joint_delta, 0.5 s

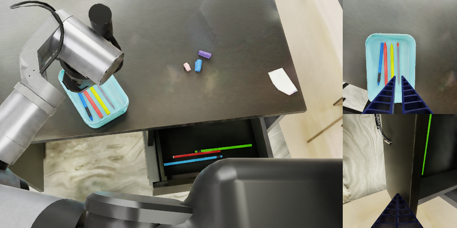R joints -19 -32 82 -85 18 54 -88, 212 -152 117, 42 6 -90, 90 12 43, 0. L joints -24 58 -18 -112 47 87 18, 396 320 400, 33 8 -94, 56 -82 12, 13. Camera 4 199 1160, 37 -7 -93, -2 -100 6

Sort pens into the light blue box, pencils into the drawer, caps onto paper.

R508612438743818400717500 L500500500500500500500501
